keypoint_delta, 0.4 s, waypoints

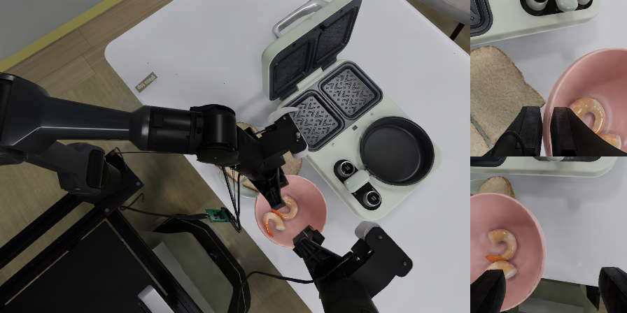R 147 538 -15, 10 91 41, 69 24 -68, 67. L 82 587 118, 50 86 -9, 30 -27 -91, 5. Camera 770, 0 97 26, 100 0 0

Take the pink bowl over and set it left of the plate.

R504492433519486528541488505 L478499524500500506503497496
